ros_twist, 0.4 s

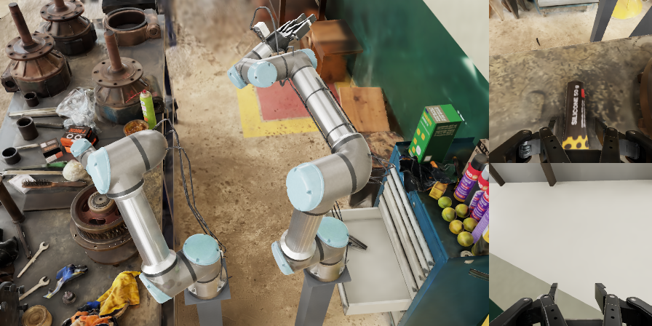R 485 -206 1403, 42 -83 37, -87 -25 43, 56. L 428 521 684, -7 -33 -94, -98 21 0, 59. Camera -790 202 2138, 67 -10 -73, -15 -99 0

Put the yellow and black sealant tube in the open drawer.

right_twist: {linear: {x: 0.000, y: 0.000, z: 0.000}, angular: {x: 0.00, y: 0.00, z: 0.00}}
right_gripper: {position: 0.056}
left_twist: {linear: {x: -0.002, y: 0.000, z: -0.001}, angular: {x: 0.00, y: 0.00, z: -0.02}}
left_gripper: {position: 0.003}
